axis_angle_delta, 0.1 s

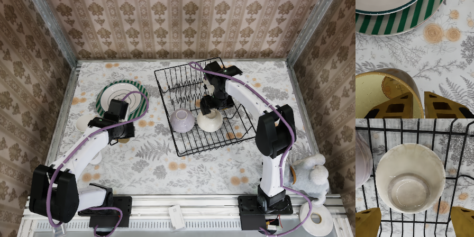R 365 -129 126, 9 4 -100, 30 -95 -1, 68. L 280 233 107, 43 -8 -90, 4 -99 10, 6. Camera -164 24 992, 49 0 -87, 0 -100 0

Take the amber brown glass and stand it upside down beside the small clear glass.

right position: -0.3 0.4 -0.1; rotation: 0.00 0.37 -0.93 4.2; gripper: 6.7
left position: -1.0 1.0 -1.5; rotation: 0.76 0.48 -0.43 5.4; gripper: 0.0
